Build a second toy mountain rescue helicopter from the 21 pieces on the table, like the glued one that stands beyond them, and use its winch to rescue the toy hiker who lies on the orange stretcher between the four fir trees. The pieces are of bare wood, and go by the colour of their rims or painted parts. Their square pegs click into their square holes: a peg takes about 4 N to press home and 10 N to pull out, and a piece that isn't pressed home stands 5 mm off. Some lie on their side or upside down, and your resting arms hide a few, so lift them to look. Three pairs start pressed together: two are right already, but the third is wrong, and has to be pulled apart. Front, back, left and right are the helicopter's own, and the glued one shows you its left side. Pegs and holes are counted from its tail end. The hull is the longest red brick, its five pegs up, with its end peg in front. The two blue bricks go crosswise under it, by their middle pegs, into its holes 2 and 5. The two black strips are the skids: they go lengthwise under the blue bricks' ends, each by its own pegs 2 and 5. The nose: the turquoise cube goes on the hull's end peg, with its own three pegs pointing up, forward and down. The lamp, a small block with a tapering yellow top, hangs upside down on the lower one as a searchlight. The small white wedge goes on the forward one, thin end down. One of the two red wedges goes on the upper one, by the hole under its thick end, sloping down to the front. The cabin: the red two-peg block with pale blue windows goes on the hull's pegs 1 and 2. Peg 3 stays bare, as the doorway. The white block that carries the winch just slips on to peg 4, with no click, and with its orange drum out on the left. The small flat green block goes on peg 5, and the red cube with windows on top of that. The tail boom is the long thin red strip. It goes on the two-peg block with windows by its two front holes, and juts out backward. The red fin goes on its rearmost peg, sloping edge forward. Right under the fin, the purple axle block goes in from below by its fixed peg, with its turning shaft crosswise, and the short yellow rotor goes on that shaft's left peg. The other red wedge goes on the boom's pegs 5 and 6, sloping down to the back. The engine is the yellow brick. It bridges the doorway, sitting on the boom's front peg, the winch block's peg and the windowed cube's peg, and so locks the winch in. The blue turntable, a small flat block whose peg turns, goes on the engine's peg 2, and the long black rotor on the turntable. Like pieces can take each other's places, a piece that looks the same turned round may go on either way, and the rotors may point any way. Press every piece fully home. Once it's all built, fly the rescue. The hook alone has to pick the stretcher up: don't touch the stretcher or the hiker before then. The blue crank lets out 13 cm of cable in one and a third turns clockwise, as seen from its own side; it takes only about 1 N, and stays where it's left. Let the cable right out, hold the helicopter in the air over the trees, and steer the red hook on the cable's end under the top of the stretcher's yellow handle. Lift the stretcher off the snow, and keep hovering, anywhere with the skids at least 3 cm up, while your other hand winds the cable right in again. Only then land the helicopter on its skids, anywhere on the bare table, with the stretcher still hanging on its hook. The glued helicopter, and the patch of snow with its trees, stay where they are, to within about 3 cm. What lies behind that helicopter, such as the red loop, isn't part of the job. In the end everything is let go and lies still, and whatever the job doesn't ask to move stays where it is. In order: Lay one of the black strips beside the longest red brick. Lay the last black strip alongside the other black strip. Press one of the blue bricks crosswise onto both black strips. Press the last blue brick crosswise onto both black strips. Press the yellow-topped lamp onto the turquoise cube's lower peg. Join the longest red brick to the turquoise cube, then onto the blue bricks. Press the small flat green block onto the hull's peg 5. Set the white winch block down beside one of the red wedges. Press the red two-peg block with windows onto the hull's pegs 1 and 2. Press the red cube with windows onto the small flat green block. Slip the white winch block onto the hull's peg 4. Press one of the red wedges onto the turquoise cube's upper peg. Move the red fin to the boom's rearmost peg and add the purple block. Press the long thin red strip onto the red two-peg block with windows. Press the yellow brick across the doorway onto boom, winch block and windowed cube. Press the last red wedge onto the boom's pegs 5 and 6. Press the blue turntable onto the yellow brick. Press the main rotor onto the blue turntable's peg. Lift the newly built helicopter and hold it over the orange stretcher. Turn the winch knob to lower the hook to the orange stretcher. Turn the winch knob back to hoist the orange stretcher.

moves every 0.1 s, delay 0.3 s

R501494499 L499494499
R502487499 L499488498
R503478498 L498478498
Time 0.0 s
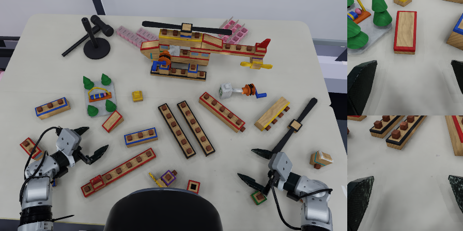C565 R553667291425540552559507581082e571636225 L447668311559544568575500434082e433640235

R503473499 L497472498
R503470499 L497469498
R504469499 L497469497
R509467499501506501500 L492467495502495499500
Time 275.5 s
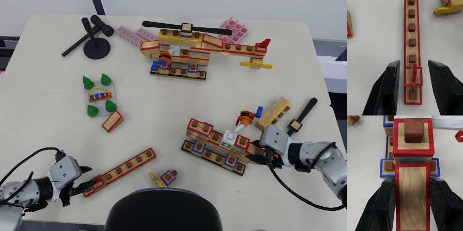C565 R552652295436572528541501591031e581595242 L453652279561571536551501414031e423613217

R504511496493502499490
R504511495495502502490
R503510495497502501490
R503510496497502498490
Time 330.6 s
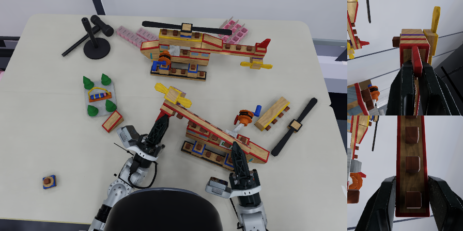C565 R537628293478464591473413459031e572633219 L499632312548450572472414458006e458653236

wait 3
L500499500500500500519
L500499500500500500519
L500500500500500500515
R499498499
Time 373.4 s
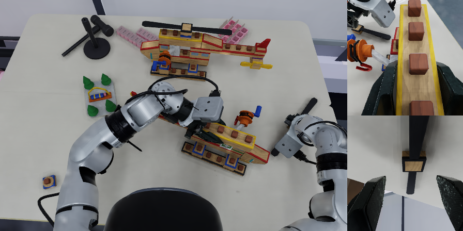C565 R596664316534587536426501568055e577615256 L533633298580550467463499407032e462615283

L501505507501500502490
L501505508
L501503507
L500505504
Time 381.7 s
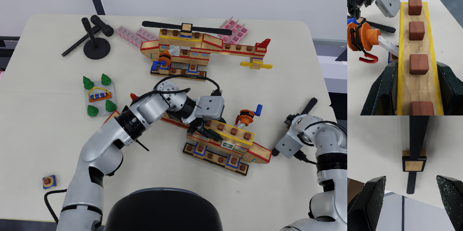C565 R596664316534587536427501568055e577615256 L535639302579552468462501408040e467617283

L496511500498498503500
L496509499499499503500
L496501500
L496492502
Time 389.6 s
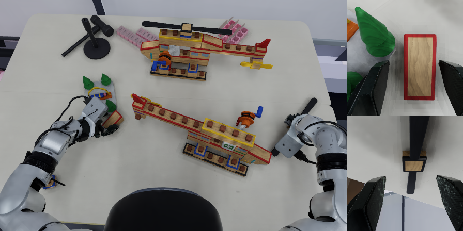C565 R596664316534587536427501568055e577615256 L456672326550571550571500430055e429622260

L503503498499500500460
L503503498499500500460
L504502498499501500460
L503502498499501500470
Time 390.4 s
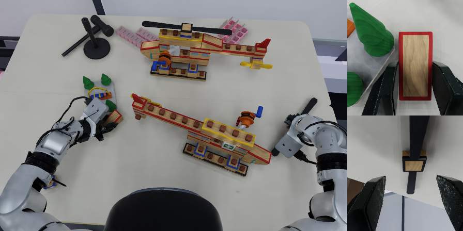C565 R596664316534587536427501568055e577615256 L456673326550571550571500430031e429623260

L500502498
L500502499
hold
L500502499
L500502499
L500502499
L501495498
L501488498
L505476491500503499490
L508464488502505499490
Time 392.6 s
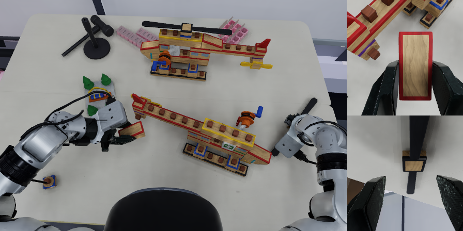C565 R596664316534587536427501568055e577615256 L480642304570570516525497403032e425607258

L526479501502521500490
L527479503502521500490
L529484513502518499490
L529488520502515499490
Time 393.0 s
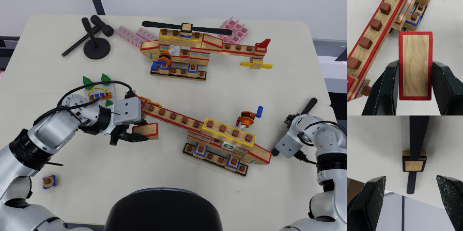C565 R596664316534587536427501568055e577615256 L489634301572569497498497400032e430606267

L526491524502512499490
L520493524502509500490
L516495521503506500490
L513497519503505500490
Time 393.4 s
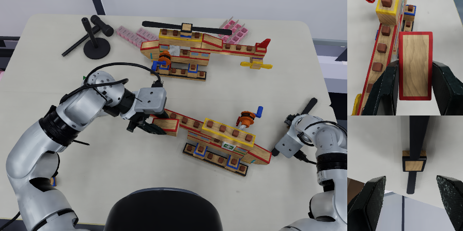C565 R596664316534587536427501568055e577615256 L501630303570568479475496403032e441606277

L511496515503504499490
L508495513503503499490e516489505
L505498510503502499490e509490503
L504500506502502498490
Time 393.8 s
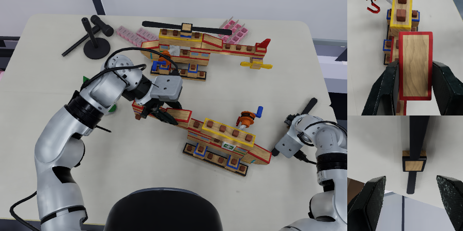C565 R596664316534587536427501568055e577615256 L508630309567569472466495406032e452605282

L505503504502501498490
L505501504502501498490
L505502504502501498490
L504501504502501498490
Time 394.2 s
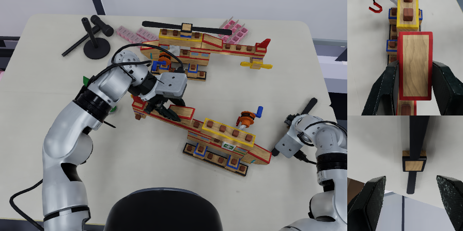C565 R596664316534587536427501568055e577615256 L509631311566570471463496407032e456603284

L502499504502501498490
L501497504
L501496503
L501496503
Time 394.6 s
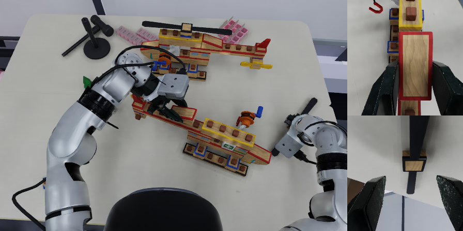C565 R596664316534587536427501568055e577615256 L510633311566569470462496407032e457604284

L501496502
L501496502
L501496502
L501496502
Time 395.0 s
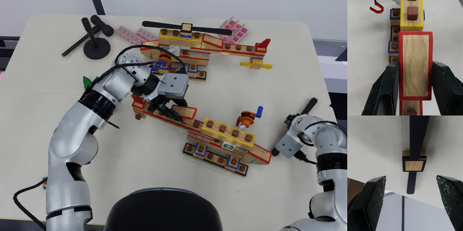C565 R596664316534587536427501568055e577615256 L510633312566568470462496408032e458604284

L500497501
hold
hold
hold
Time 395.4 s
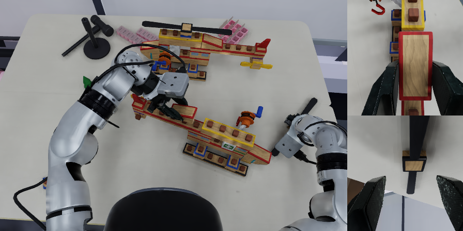C565 R596664316534587536427501568055e577615256 L510632312567568471462498408032e458604284

hold
L505504498501499501490
L509506496
L509507496
L507509496500500501490
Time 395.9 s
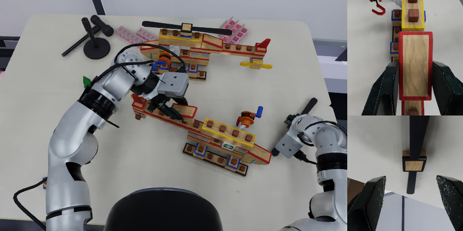C565 R596664316534587536427501568055e577615256 L511632312567569471462498408032e458604284

L507509496
L507509495
L507508495
L505507496500500501490
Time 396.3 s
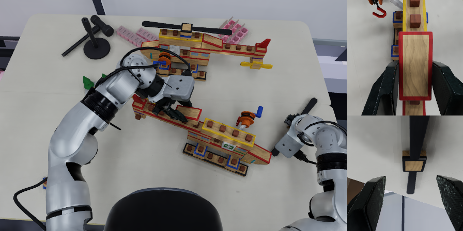C565 R596664316534587536427501568055e577615256 L514633311567569473462500407032e458604284

L503508498e500498500
L501510499e499499500
L500507499
L500503499
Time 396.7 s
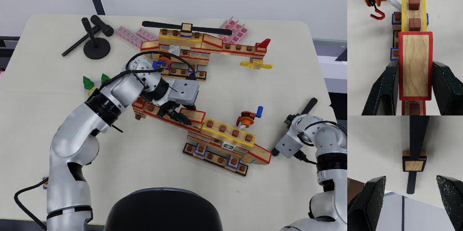C565 R596664316534587536427501568055e577615256 L516635310566570473462500407032e458605284

hold
hold
hold
hold
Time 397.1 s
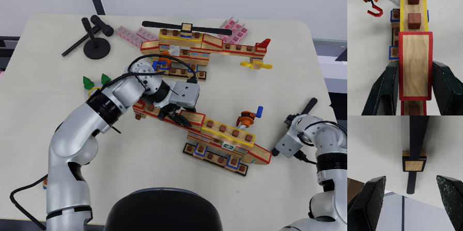C565 R596664316534587536427501568055e577615256 L516637310565571473462500408032e458604284

L501501499
hold
L501502500
L501502500
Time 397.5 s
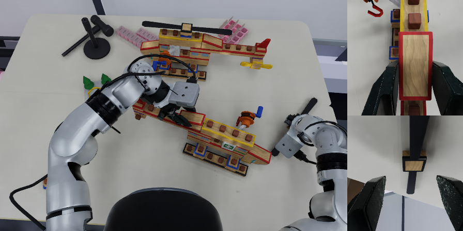C565 R596664316534587536427501568055e577615256 L516637310566570473462500407032e458604284

L501502500
hold
L500503500
L500503500
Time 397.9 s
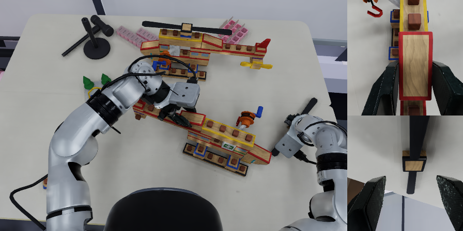C565 R596664316534587536427501568055e577615256 L516637310566570473462500407032e458605284

L500503500
L501503500
L500504500
L500504500
L499504500
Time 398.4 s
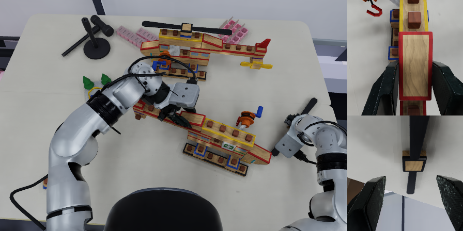C565 R596664316534587536427501568055e577615256 L516638310566570473462500407032e458605284

L499504500
L499503500
L499502500e501495500
Le501495500
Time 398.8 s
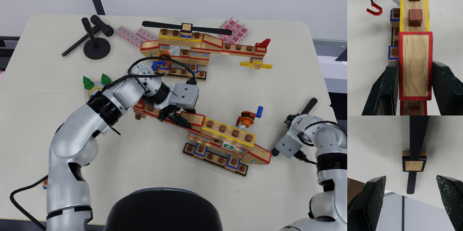C565 R596664316534587536427501568055e577615256 L516639310566570473463500407032e458605284

hold
hold
hold
L497507500499499502490
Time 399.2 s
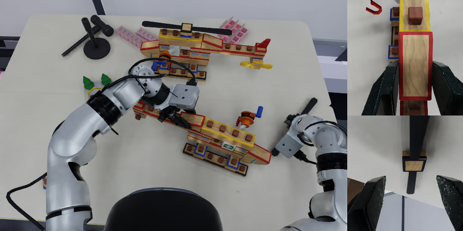C565 R596664316534587536427501568055e577615256 L516639310566570473462500407032e458605284

L496513500499499504490
L494518501498498505490
L492523501498498507490
L491522501497498505490
L490520501496497503490
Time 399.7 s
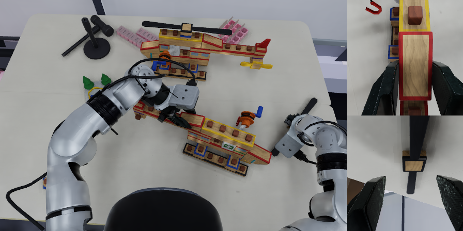C565 R596664316534587536427501568055e577615256 L516640310566570473462500408032e458605284

L491519500496497502490
L492519500497497503490
L493519500499497508490
L494519499500497513490
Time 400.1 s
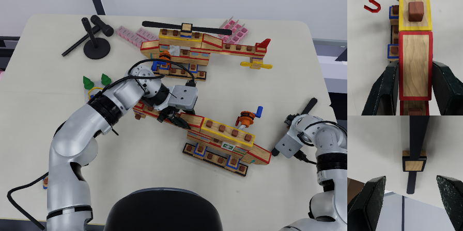C565 R596664316534587536427501568055e577615256 L515641310566569472461500408032e458605284

L493519500500497513490
L492519500499497510490
L492518500498497505490
L492518500497497503490
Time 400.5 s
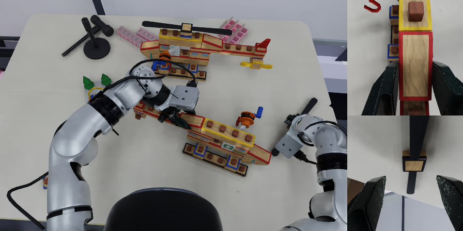C565 R596664316534587536427501568055e577615256 L516641310564571473461500408032e458605284

L496510500497498500490
L500502500498499497490
L502498499499499497490
L503496499499500497490
